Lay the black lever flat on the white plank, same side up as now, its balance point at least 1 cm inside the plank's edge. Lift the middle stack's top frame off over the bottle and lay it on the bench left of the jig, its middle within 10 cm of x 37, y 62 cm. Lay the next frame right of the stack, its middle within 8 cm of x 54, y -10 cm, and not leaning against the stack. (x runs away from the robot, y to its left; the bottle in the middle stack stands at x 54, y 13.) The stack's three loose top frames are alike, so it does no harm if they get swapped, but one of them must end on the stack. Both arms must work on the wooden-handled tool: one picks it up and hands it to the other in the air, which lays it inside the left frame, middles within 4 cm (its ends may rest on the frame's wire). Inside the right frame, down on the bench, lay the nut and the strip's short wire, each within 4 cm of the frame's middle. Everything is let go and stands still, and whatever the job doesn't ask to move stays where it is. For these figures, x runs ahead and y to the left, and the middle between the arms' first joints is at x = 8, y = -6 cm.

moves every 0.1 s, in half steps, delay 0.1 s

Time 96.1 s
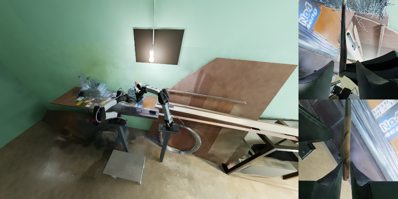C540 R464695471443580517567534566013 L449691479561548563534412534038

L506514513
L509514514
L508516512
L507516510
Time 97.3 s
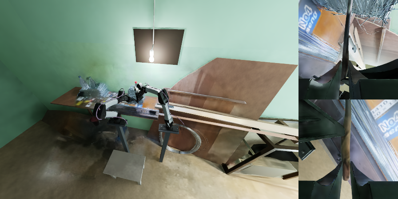C540 R464695471443580518567533566013 L451694482560549563534413535010

hold
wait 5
L500500500500502500514
L500500500500502500511
L500500500500502500509
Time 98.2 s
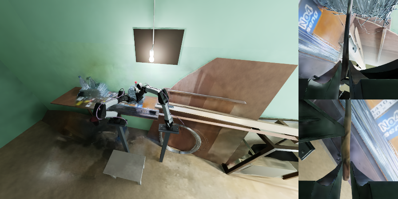C540 R464695471443580518568533566013 L451695482560549563534413536017

L500494500
L500494500
L500494500
L502496504
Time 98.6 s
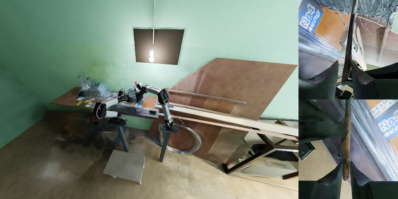C540 R464695471443580518568533566013 L451696482560551562535414536022

L505498506
L507502510
L510504513
L509506509
L504504505
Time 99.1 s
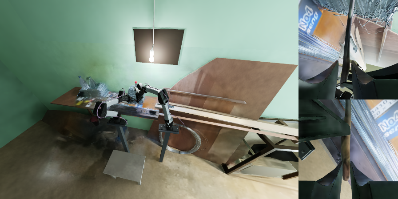C540 R464695471443580518568533566013 L452696484560550562535413536022

L504500503
L504500503
L504500503500498500479
L504500503500498500479
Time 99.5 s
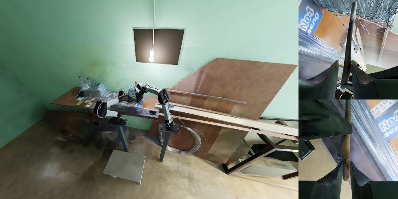C540 R464695471443581518568533566013 L452696484561550562535413535017

L502504499498498501489
L502504499498498501489
L502504499497498499489
hold
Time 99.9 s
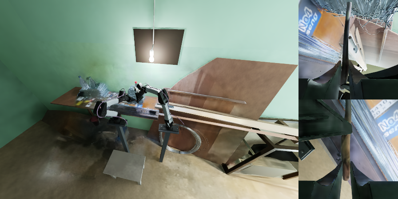C540 R464695471444581518568533566013 L452696484560549563535413535012

hold
hold
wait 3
R499498498499500503530
R499498498499500503530
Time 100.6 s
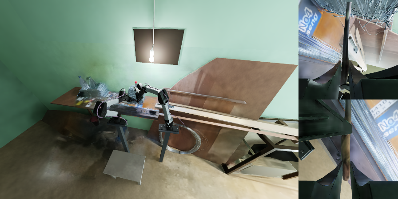C540 R464695472443580518567533566019 L452696484560550563535413536012

R502502495498500501523
R509506496
R509506496
R508504498
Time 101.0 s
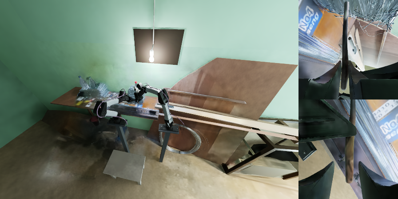C540 R463695471442579517566534567041 L452696484560550563533414538011

R506502499
R506500499
R506500499
R518496487
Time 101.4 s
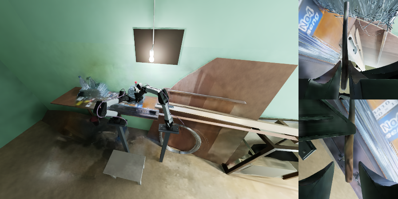C540 R463695471442580517567534566041 L452697484560550563534414537011

R530496475
R541482479507496506500 L483496517
R544468490512492512500 L466494531
R535462519517488517500 L444498535495496503490
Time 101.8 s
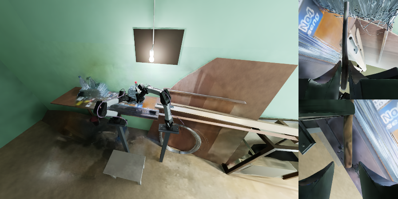C540 R469694466442579517566535566041 L451697485559551562535414537011

R526462541517484518500 L432494529490492502490
R517468551517480518500 L426486526490492502490
R509484533510480513500 L453478522
R504478533514480516500 L451480518496496502490
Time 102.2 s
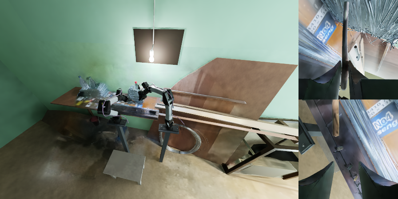C540 R474688472434573521561535571041 L438701489553558562534419548011

R503468539516478519500 L439486515491492504490
R509462547519478522500 L421490519487488506490
R504468538515480517500 L443484520495494504490
R502464537517480518500 L443484520496494506490
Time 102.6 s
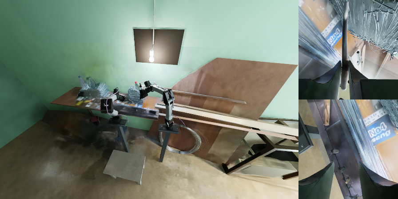C540 R476685478428566520554535577041 L428702489547566559531425558011

R500458542518478520500 L433488518492490506490
R503450554522478523500 L417494521488486508490
R497458546518482520500 L437492521493492508490
R496468544517480518500 L437492521493492508490
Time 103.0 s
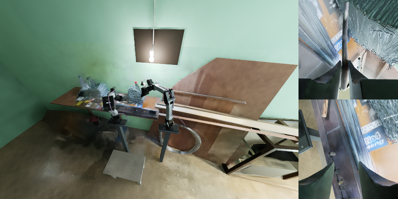C540 R479680483421558520545534582041 L417704490541572556529432567011

R496474544515480517500 L425494519491490509490
R499472554517480518500 L410498520486484509490
R497480546513482514500 L431496519491490509490
R495482542513482514500 L429498518490488511490
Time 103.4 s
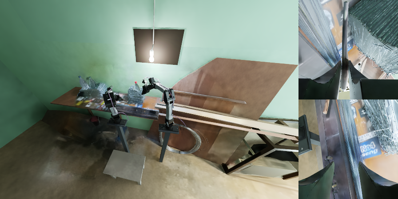C540 R480675489415550518538532587041 L406705491536578551526439575011

R498482543514482516500 L418500518487486510490
R500480548514482516500 L401506520484482512490
R500484542513486514500 L424504516487486510490
R496486539510486513500 L424504513486486513490
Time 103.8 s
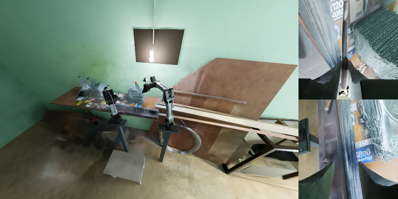C540 R481672494412544516531529590041 L395707493530583547522446581011

R495486542510486513500 L416504513484484512490
R499486549513486514500 L399508516480482514490
R499494540510488511500 L419508511485486511490
R494496538509488509500 L421508510484486512490
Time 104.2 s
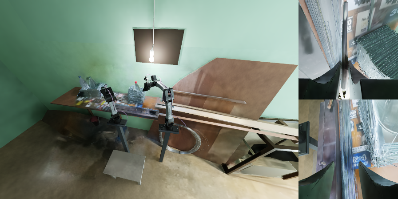C540 R481669498409538514526527593041 L383708494524588541518455587011

R488498541508490507500 L414508509481482511490
R487502543507492506500 L398510512479480512490
R491508537504494503500 L419510507483484510490
R493510536502494504500 L418510505483484510490
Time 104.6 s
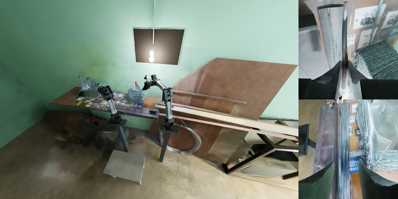C540 R480667502407535512522525594041 L372710496518592534513464592011

R493508541504494505500 L410510507481482511490
R493508545504494505500 L396514509477478513490
R494512538504496503500 L418512505481482511490
R492512535504496503500 L420518504483482510490
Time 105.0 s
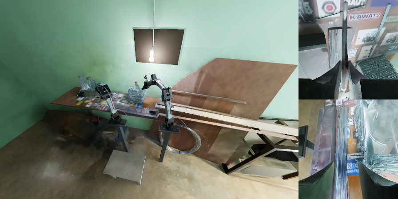C540 R479667506407534512521525595041 L360712497512596527508472596011

R494512534504496503500 L414524505482482508490
R493510536504496503500 L401532504480480509490
R495514531 L423526501484482508490
R496516529 L429534500487486506490
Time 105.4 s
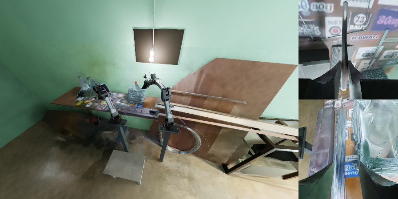C540 R478666509406533512521524595041 L349716499508598520503480598011

R495516527 L428542503492488506490
R496514529 L422554503493490503490
R497516526 L436546501493492503490
R497516526 L444538502495494504490
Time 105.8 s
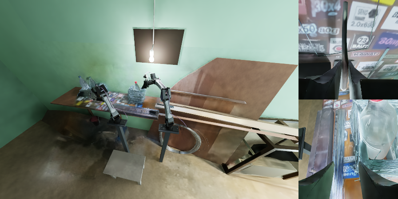C540 R477666510406533512521524595041 L341723499507598516499484599011

R497516526 L449532504498496505490
R497516526 L450532506498496505490
R497518526 L456532501
R498518523 L461528501
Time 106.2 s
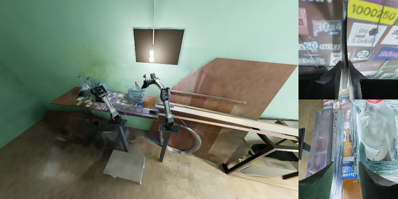C540 R477666512406533512521524595041 L336728500507599515498485599011

R497518521 L467518500
R498518523 L469518499
R498518523 L473520499
R496518524 L475524498
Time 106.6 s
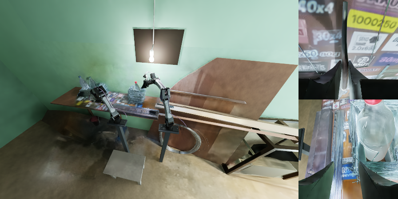C540 R476666512406533512521524595041 L334731500506599515499485599011

R497520526 L478526495
R497518526 L481528493
R497520521 L484524490
R499518521 L486522489496496500490
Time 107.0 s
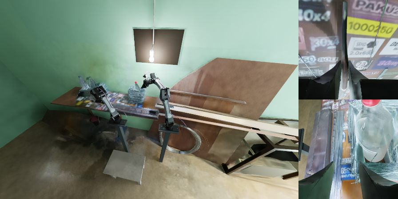C540 R476666513406533512521524595041 L332732501505598517499483599011

R500518518 L488520488496496500490
R500518518 L490520487495496498490
R500518518 L491520486495496498490
R500518515 L491520486495496498490
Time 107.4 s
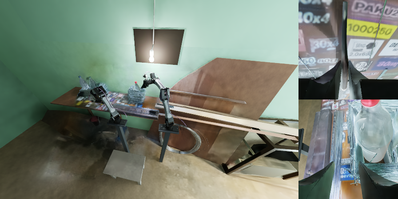C540 R476667514406533511520524595041 L332732501504598517499483599011

R500510509 L493516490495496498490
L495510494
R498494501 L497504499
R500496500
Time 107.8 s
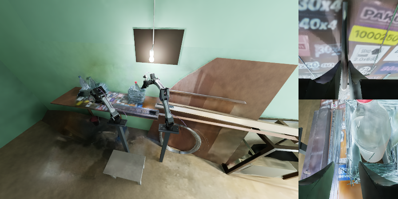C540 R476669516406533511519524595041 L331735500505599515498485599011

L496496502
L496496502
L496496502
L497496504
L497498504
L497496504
hold
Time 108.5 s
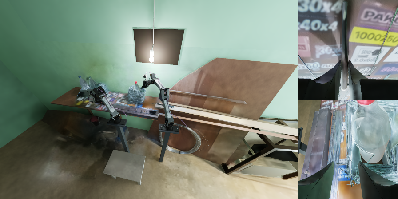C540 R476668516406532511519523595041 L331735500505599515498486599011

hold
hold
hold
hold
L500500500501500502522
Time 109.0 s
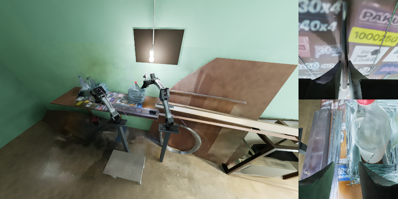C540 R476668516406532511519523595041 L330735500505599515498485599011

L500500500501500502522
L502500499500500500518
hold
hold
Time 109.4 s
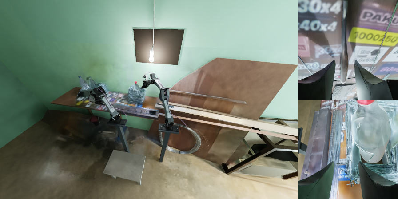C540 R476668516406532511519523595041 L330735500505599515498485599032

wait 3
L502478499
L502458499
L511428504
L511402515505500506500
L538380524507500510500
